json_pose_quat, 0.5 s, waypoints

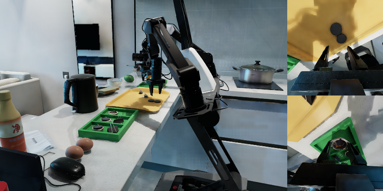R 407 -262 62, 1 3 -100, 85 -52 0, 45. L 227 31 61, 2 -2 -100, -56 -83 1, 51. Camera -152 1132 389, 37 -89 -28, -92 -38 0
{"right": {"position": [0.407, -0.262, 0.062], "rotation": [0.011, -0.872, -0.490, -0.014], "gripper": 0.045}, "left": {"position": [0.227, 0.031, 0.061], "rotation": [0.009, 0.956, -0.293, 0.011], "gripper": 0.051}}

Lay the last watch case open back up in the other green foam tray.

{"right": {"position": [0.411, -0.276, 0.059], "rotation": [0.003, -0.874, -0.485, -0.002], "gripper": 0.033}, "left": {"position": [0.220, 0.017, 0.058], "rotation": [0.008, 0.958, -0.287, 0.005]}}
